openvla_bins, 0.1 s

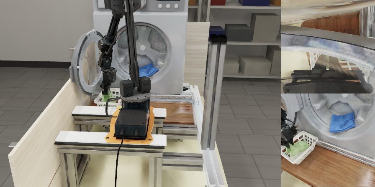R -136 -7 1225, -1 90 43, 21 -42 88, 9. Camera 580, 0 -91 -40

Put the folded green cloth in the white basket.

128 131 129 128 128 128 0
